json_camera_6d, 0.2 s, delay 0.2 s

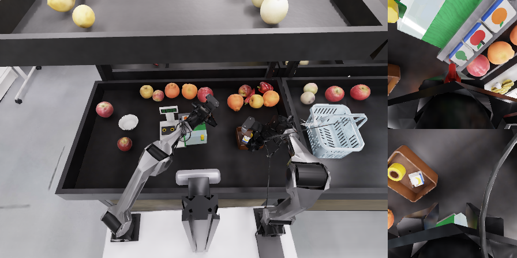R 261 62 999, -24 35 90, -60 68 -43, 43. L 65 -76 1132, 17 -7 98, -70 -71 7, 12. Camera 1084, -2 -54 -84
{"right": {"position": [0.261, 0.062, 0.999], "rotation": [0.761, 0.647, -0.047, -0.600, 0.676, -0.427], "gripper": 0.043}, "left": {"position": [0.065, -0.076, 1.132], "rotation": [-0.697, 0.696, 0.174, -0.696, -0.715, 0.071], "gripper": 0.012}}

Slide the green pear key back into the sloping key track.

{"right": {"position": [0.261, 0.062, 0.999], "rotation": [0.761, 0.647, -0.046, -0.601, 0.677, -0.426], "gripper": 0.044}, "left": {"position": [0.065, -0.073, 1.133], "rotation": [-0.689, 0.683, 0.242, -0.692, -0.719, 0.061], "gripper": 0.000}}
